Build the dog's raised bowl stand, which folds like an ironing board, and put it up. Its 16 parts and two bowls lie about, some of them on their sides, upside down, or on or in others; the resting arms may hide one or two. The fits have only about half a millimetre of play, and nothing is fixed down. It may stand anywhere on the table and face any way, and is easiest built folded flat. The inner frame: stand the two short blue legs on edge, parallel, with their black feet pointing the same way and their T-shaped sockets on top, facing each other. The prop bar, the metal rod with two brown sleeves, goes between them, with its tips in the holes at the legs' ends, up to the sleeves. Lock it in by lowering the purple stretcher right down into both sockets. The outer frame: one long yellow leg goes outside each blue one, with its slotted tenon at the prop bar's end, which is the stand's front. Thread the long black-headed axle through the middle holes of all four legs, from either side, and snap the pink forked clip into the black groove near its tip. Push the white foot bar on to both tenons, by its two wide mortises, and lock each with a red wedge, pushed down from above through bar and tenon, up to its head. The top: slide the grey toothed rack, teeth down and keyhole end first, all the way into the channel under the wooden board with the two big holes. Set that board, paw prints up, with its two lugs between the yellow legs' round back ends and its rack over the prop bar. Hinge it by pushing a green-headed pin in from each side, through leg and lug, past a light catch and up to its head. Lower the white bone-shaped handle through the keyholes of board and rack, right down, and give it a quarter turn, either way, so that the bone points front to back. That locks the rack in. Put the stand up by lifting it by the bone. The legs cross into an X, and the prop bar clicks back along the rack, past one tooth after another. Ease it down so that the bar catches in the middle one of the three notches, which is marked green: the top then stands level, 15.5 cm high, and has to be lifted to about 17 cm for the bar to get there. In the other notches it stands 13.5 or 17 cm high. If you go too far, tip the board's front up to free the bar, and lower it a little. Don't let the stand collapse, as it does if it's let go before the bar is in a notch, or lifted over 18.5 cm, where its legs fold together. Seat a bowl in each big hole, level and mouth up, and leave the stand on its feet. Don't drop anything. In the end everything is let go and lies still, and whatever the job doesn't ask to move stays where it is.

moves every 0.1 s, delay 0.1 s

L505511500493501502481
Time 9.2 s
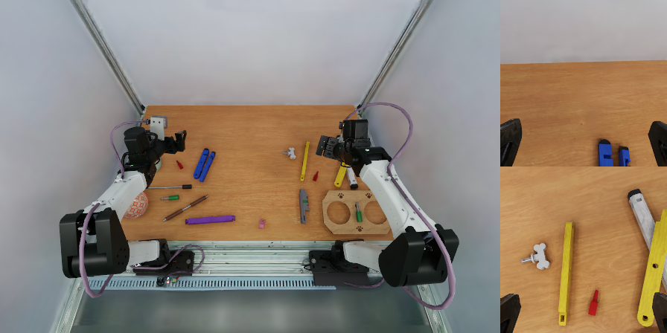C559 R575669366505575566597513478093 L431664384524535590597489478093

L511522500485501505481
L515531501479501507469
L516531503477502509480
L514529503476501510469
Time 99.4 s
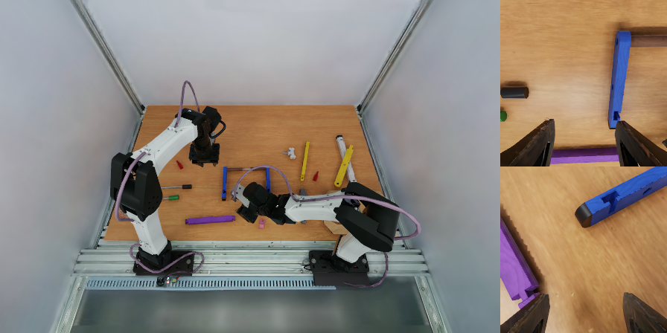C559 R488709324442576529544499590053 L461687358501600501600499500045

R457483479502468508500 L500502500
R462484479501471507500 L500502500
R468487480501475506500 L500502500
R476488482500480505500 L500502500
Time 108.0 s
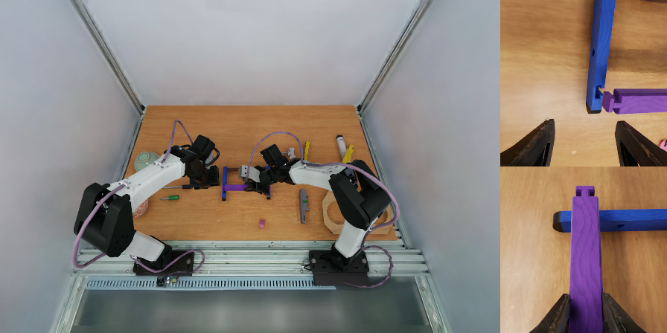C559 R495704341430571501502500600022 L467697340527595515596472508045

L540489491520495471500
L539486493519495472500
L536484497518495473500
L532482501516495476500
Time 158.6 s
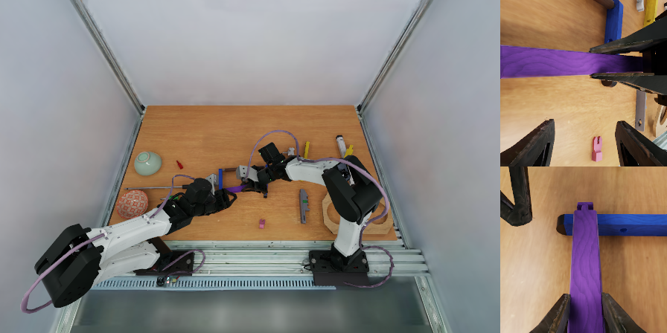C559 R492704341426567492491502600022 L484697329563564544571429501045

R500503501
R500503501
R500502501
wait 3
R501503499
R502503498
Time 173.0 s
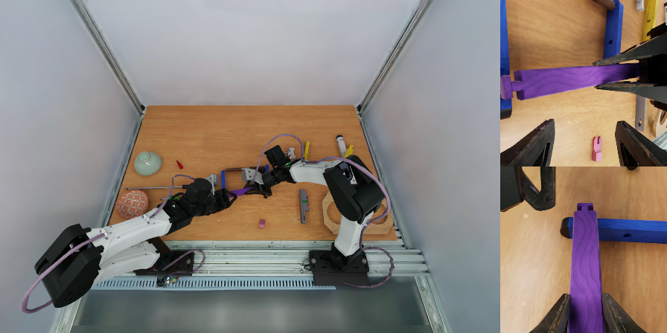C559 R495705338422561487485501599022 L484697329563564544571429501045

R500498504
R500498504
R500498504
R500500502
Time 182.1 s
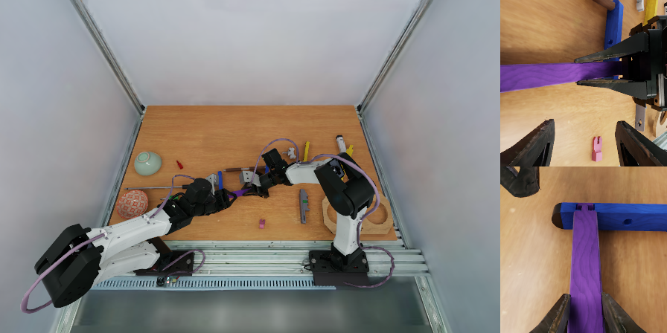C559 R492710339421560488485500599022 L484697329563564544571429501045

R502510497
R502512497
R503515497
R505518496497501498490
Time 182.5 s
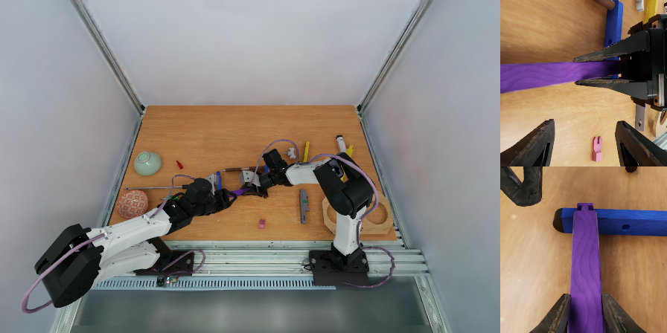C559 R491709339419557488484499599022 L484697329563564544571429501045

R506519497497501497490
R507519497497501496490
R507520497497501495490
R507520496497501495490
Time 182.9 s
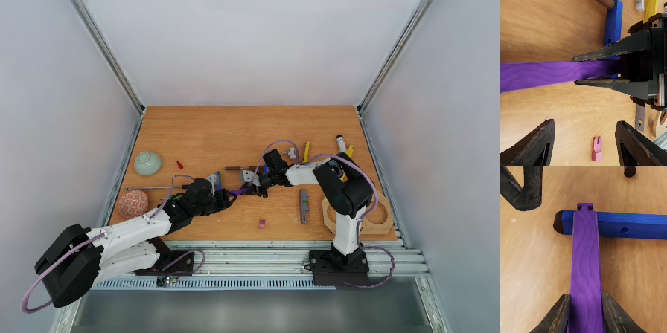C559 R491709339418555488484498599022 L484697329563564544571429501045

R507520496497501495490
R508520497497501495490
R508520497496501495490
R508520497496501495490
R506520496496501495490
R504521496496501496490
R503521497496501496490
R502522497497501496490
R503520497497501495490
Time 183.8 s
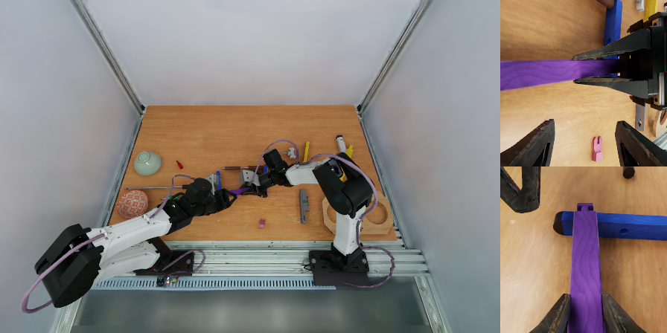C559 R490709340417555488485498599022 L484697329563564544571429501045

R504518496497501495490
R504518496497501494490
R504518496497501494490
R504518496497501494490
R504518496497501494490
R504518496497501495490
R504518496497501495490
R504518496497501494490
R504518496497500494490
R504515496497501495490
R504511496497501495490
R504507496497501495490
R504504497497501495490
R503500497497501495490
R503497497497501495490
R503494497497501495490
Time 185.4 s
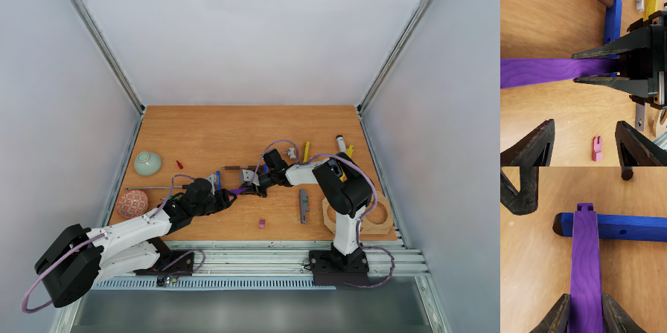C559 R490709340417554488485498599022 L484697329563564544571429501045

R503491497497501495490
R502489498497500496490
R501486498498500497490
R500482499
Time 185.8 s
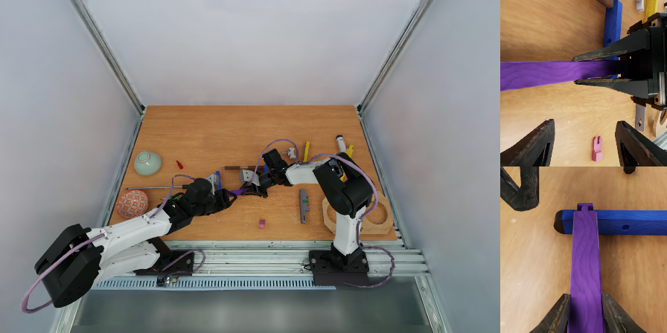C559 R491709339419557487485502599022 L484697329563564544571429501045

R499480501
R498480502
R496480504
R496479505503500501490
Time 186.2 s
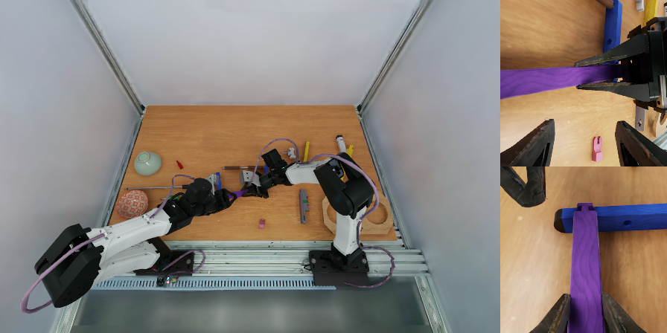C559 R492710338420558485486505599022 L484697329563564544571429501045

R495479505503500501490
R495479505504500502490
R495481505504500502490
R497488504
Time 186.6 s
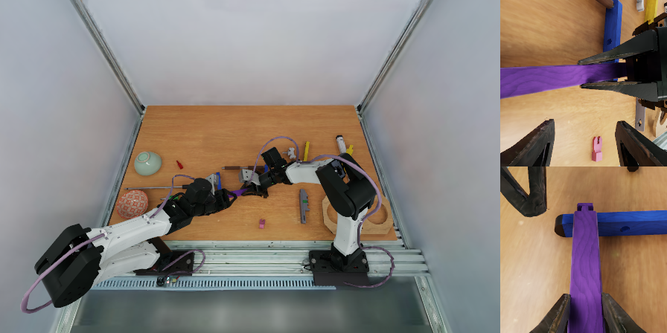C559 R491705339419558487485502599022 L484697329563564544571429501045

R499496502
R501503500
R501504499
R501503499
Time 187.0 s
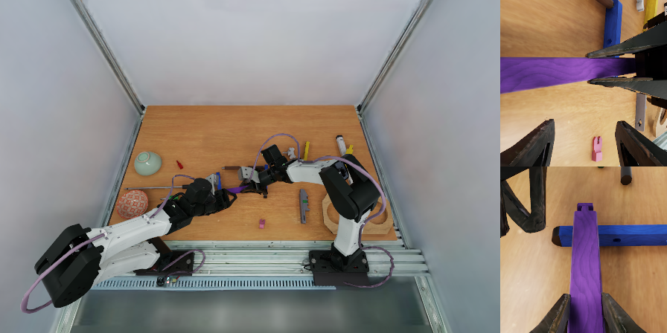C559 R491704339419557487485501599022 L484697329563564544571429501045

R501503499
R500503499
R500503499
R500503499
R500503499
R500503499
R501503500
R501503500
R501502500
R501502500
R501502500
R501502500
R501502500
R500502500
R500502500 L497489502497500504500
R501502500 L493477505495500508500
R500502500 L485471512491501514500
R501502500 L476471518489501518500
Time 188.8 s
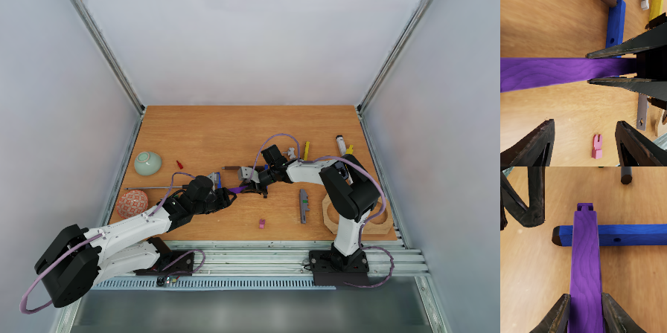C559 R491704339419558487485501599022 L484694330560568542573432504045

R501502499 L466485516485502522500
L462502510480504526500
L461510506478506526500
L462508507478506525500
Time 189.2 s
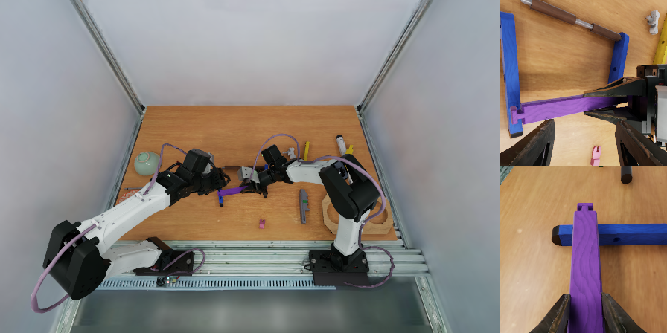C559 R491704339419557487485501599022 L475685342544582536585449512045

R511494491500502498490 L466512509479506524500
R521487483500504497490 L471517510479506524500
R520485484501504497490 L478517503484505518500
R504480480503505499490 L484519500486504517500
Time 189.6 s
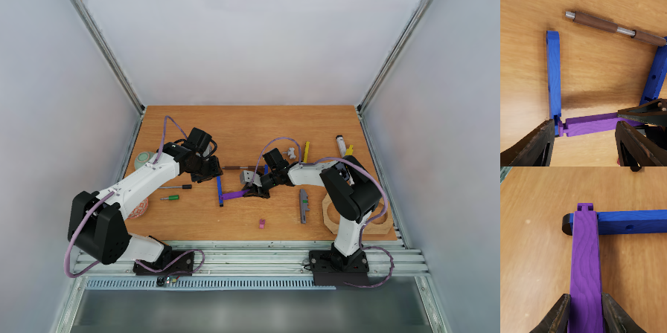C559 R494706335421560487486504599022 L469687348530593522593467516045

R487483477503506501490 L489518498488503515500
R479493467502508500490 L494518504489503516500
R480493474501506500490 L496515503491502512500
R476491484503509503490 L498517499490502513500
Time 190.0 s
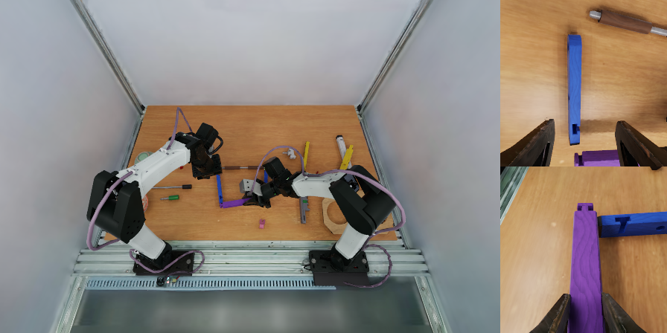C559 R493706325422562488489505599022 L467693351517598511597481517045

R471489491504512506490 L499516498490502514500
R468492487504513507490 L502518500490502515500
R471490488504510507490 L500516498491501513500
R476494498504509507490 L495510493493500510500
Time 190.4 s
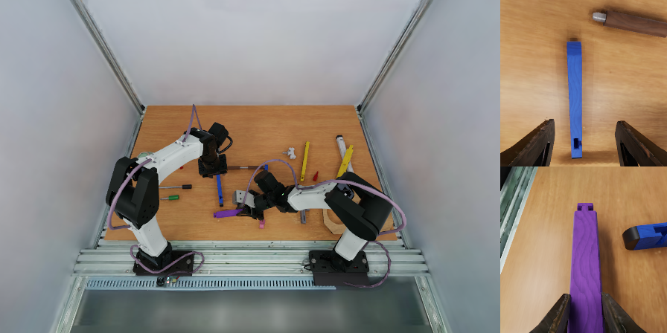C559 R485708315422562492494506600022 L470700354506600504599493514045

R481500507504508507490 L492501492495498506500
R485507507504507505490 L493496493497498504500
R487510503503505503490 L495496494497498503500
R489506502503503503490 L495496495497498503500
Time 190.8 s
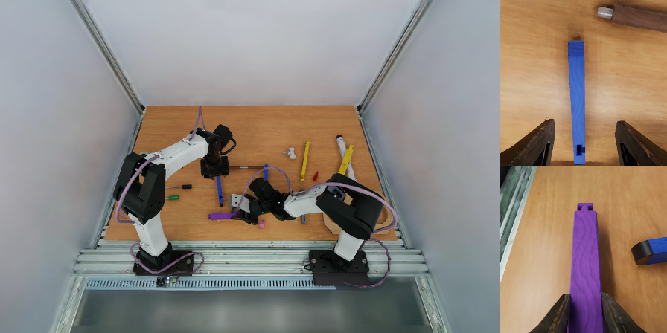C559 R482711315420560496499505600022 L469701353503600502599497514045

R490501505504503504490 L496497495497498503500
R492500507504503504490 L497499496498499502500
R494500506504502504490 L498501496
R495502505503502503490 L499502498
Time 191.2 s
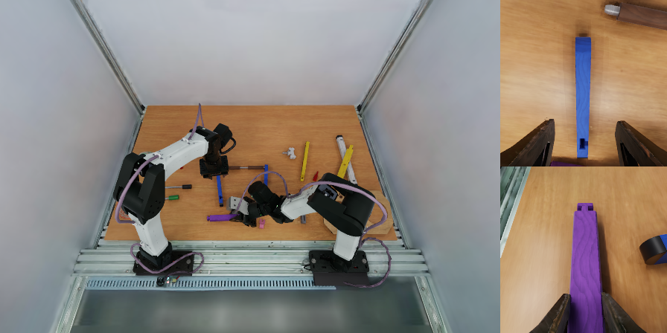C559 R481714315419559498500504600022 L468700352501600500599499516045

R496504504503502502490 L500502499
R497505503502502501490
R498504503
R499504502
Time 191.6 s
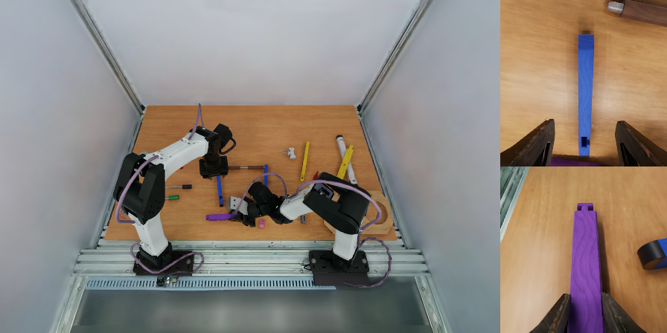C559 R480714315418557499500502600022 L468700352500600500599500516045

R500504502
R500503502
R500503501
R500503501
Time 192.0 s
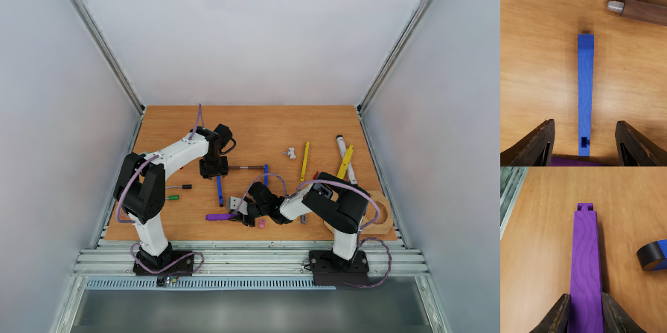C559 R480714316418557499500502600022 L468700352500600500599500516045

R500503501
R501503501
R501503501
R502503501
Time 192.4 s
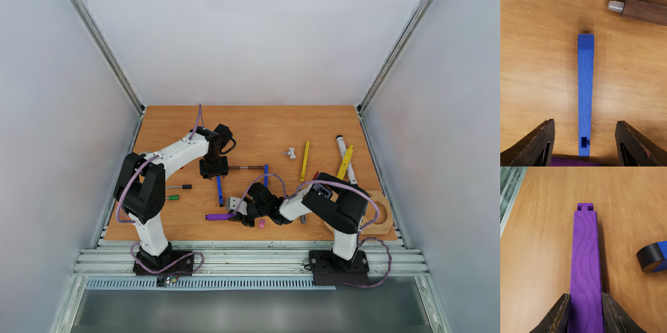C559 R479714316418557500501502600022 L468700352500600500599500516045

R502503501
R502502501
R502503501
R502503501
R502503500
R502502500
R502502500
R502502500
R502502500
R502502500
R502502501
R501502500
R501502500
R501502500
R502502500
R501502500500500499533
R501502500500500499533
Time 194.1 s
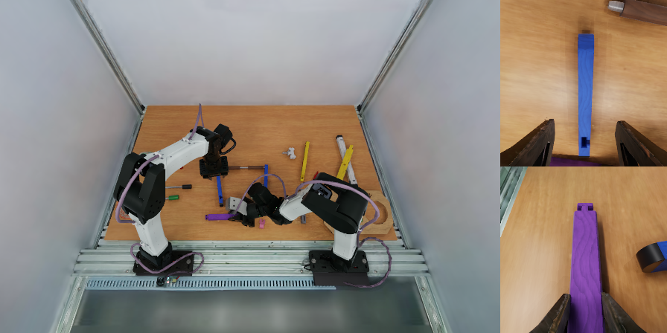C559 R479715316418557500501501600023 L468700352500600500599500516045

R501502500500500500530
R498496499
R498496498
R497497498
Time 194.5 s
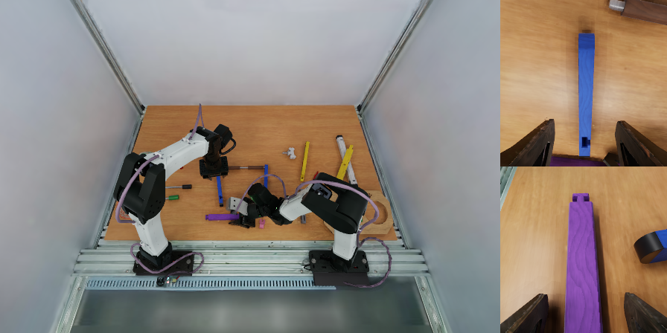C559 R480716316419559502503501600054 L468700352500600499599500516045

R497497498
R497497498 L500512500
R498497499 L500521500
R498497499 L501523501
R498497499 L503522504
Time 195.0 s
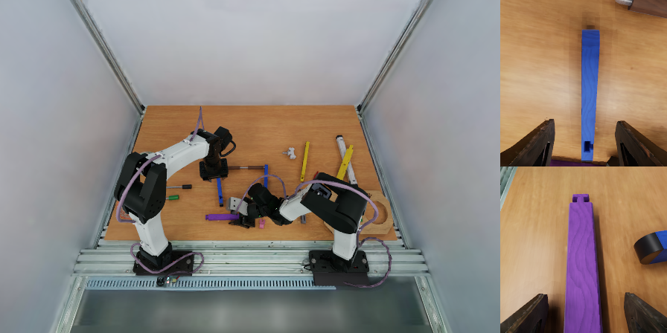C559 R480716316419558502503501600054 L467704350499600498599501516045

R498497498 L504517507
R498497499 L504515507503501498500
R499497500 L504512505
R499497501 L503510505
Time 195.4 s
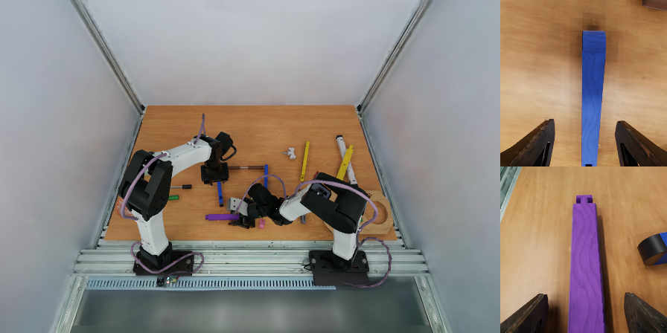C559 R480716315418558500501502600054 L467711350499600497599501516045

R499497501 L503508505
R499497501 L503508505
R499498501 L503509504
R499498501 L502509503
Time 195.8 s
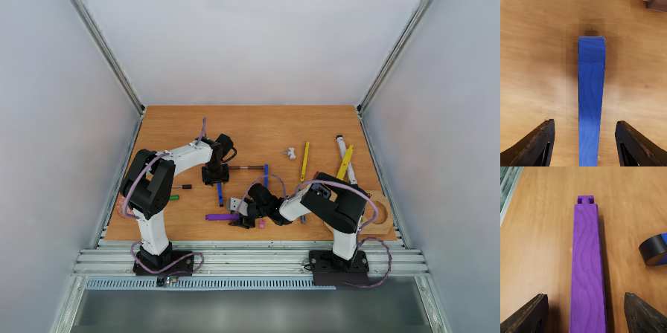C559 R480716315418558500501502600054 L467713351500600498599501515045

R499498501 L502506503
R499498501 L502503503
R499498501 L502501503
R499498501 L502500503
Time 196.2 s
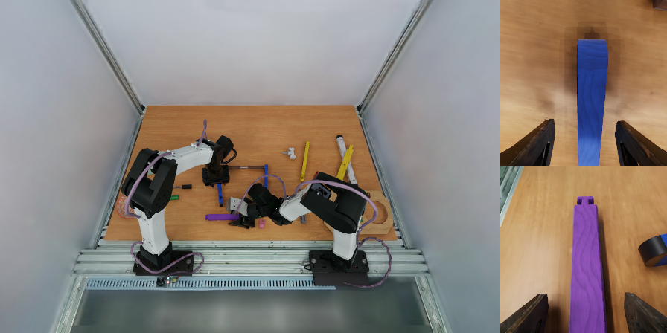C559 R480716315418558500501502600054 L468715351500600499599500515045

R499498501 L502500502
L502500502
L502500502
L501500502
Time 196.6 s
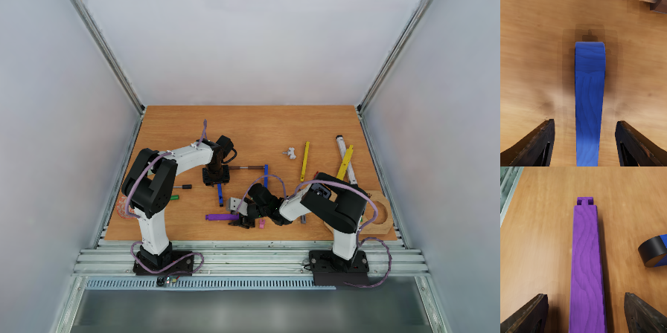C559 R480716315418558500501502600054 L468715351500600499599500515045

hold
R500499501
hold
hold
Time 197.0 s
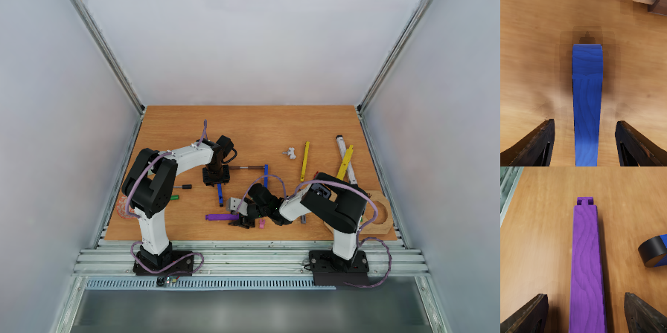C559 R480716315418557500501502600054 L468715351500600499599500515045

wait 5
L500499500500499500460
L500499500500500500460
L501499500500500500471
L500499500500500500487
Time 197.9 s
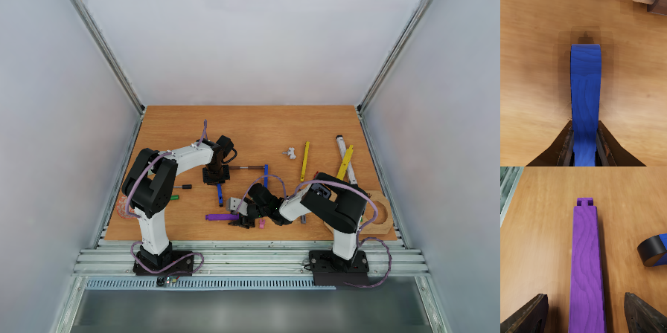C559 R480715315418557500501502600054 L468715351500600499599500515014

L500499500500499500487
L500499501500499500487
R500488501 L500490501
R500477501 L501481501
R507469505499503499500 L494475507501502500490
R513467510499505498500 L486470511501504500490
R518480512497513496494 L475476517501510500490
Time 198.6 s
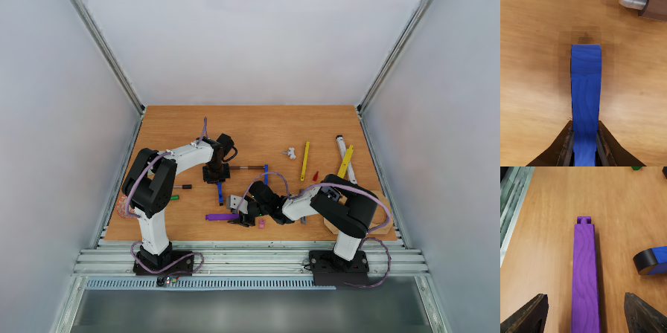C559 R480708316417555502502500600054 L468713352500600499599500514014

R521495514494520494494 L466481522501516500490
R523507512492526493492 L481496522501515500490
R526513512491529492500 L502509519501512500490
R525511514492530493500 L512511511500509500490
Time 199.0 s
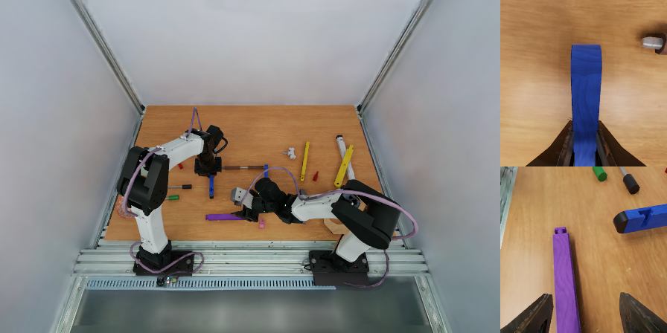C559 R485702321419556516519500598047 L461710359500600499600500505014

R523507515493531495500 L511510505500506500490
R523506516494531496500 L505501504501503499490
R525508516494532495500 L502494506503501499490
R525509516494532495500 L501494506
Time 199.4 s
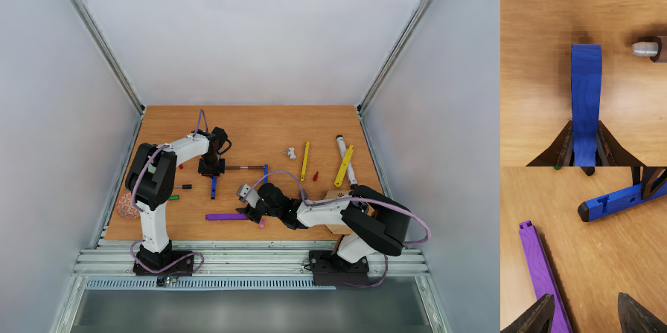C559 R490703324427559534544504590045 L463714359499600497600501499014

R526509516494533495500 L501494506
R528510516494533495500 L501494506
R529510516494533495500 L502494505
R529509516495533495500 L501496503
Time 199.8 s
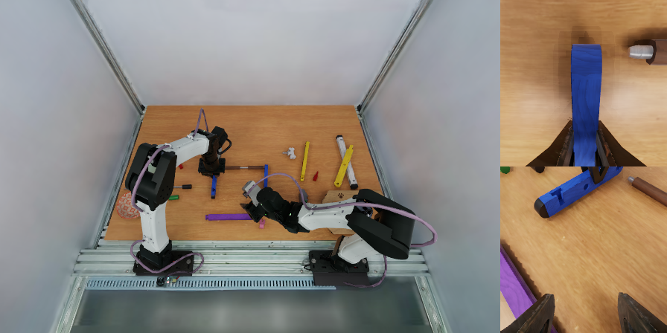C559 R497704329442563552570506571045 L463713360499600498600501499014

R528506516495533495500 L500497501
R526503517496533495500 L500497500
R524499518497533496500 L500498500
R524499519498534496500 L500498500
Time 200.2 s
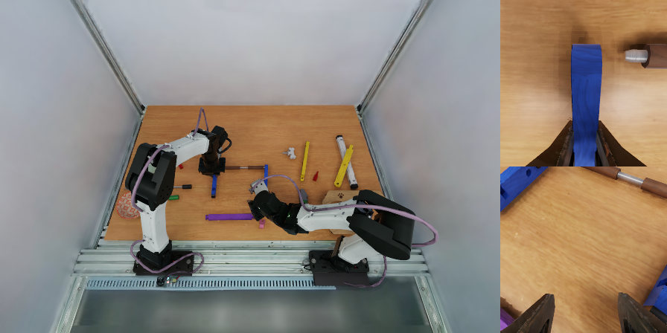C559 R504705333461567563588506548045 L464713360500600498600500499014

R526503517497533495500 L500498500
R527507515497531494500 L500498500
R526508512497528493500 L500498500
R525508510497525493500 L500498500
